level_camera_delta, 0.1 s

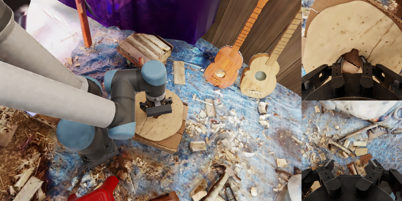R 299 442 -135, 2 100 -1, -20 -1 -98, 85. L 29 702 288, 6 100 -3, -98 5 -17, 42. Camera 864, 0 90 43, 100 -1 0

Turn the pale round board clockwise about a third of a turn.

R500500500 L502500496501525500499
